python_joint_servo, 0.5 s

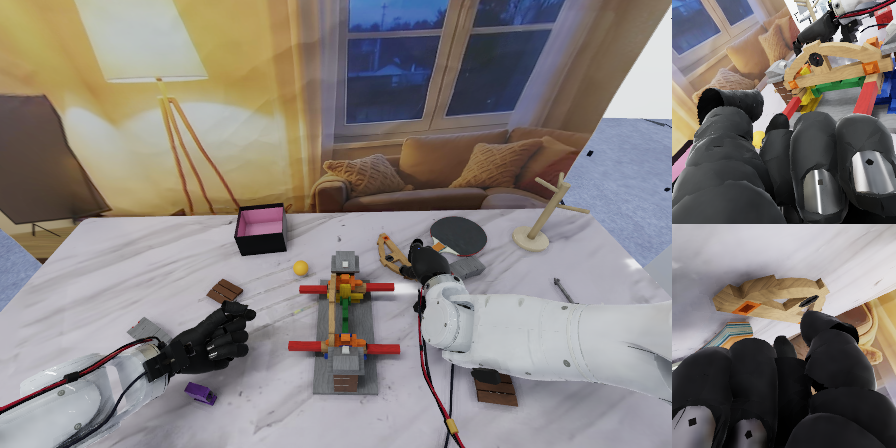R joints -24 -63 -36 -64 53 9 -55, 612 -175 50, 49 51 -71, -73 68 -1, 19, tips -53 -116 189, -42 -142 198, -50 -116 104, -25 -109 113, -14 -106 107. L joints 88 -29 -50 -104 -103 9 6, 433 160 147, 70 -65 29, 10 -31 -95, 16, tips -17 125 205, -6 137 203, -23 116 122, -2 109 119, 11 106 112. Camera 164 -9 619, 72 1 -69, 0 -100 -2
right.servo_j([-0.414, -1.104, -0.630, -1.112, 0.921, 0.149, -0.956])
right.gripper.move(0.019)
right.move_thumb(-0.053, -0.116, 0.189)
right.move_index(-0.042, -0.142, 0.198)
right.move_middle(-0.050, -0.116, 0.104)
right.move_ring(-0.025, -0.109, 0.113)
right.move_little(-0.014, -0.106, 0.107)
left.servo_j([1.539, -0.501, -0.872, -1.820, -1.797, 0.155, 0.100])
left.gripper.move(0.016)
left.move_thumb(-0.017, 0.125, 0.205)
left.move_index(-0.006, 0.137, 0.203)
left.move_middle(-0.023, 0.116, 0.122)
left.move_ring(-0.002, 0.109, 0.119)
left.move_little(0.011, 0.106, 0.112)

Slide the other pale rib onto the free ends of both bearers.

right.servo_j([-0.466, -1.183, -0.619, -0.979, 0.931, 0.119, -0.924])
right.gripper.move(0.021)
right.move_thumb(-0.052, -0.117, 0.189)
right.move_index(-0.042, -0.142, 0.197)
left.gripper.move(0.020)
left.move_thumb(-0.016, 0.126, 0.205)
left.move_index(-0.006, 0.137, 0.202)
left.move_little(0.011, 0.106, 0.111)
